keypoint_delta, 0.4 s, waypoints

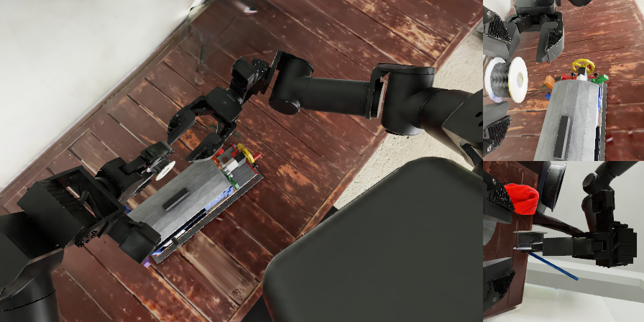R -131 645 206, -65 -8 -75, -74 -15 66, 45. L -171 630 172, 31 80 51, -61 58 -54, 54. Camera 953, 0 96 27, 100 0 0

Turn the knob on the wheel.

R595469522479558521499569512 L554513515499499470457561429
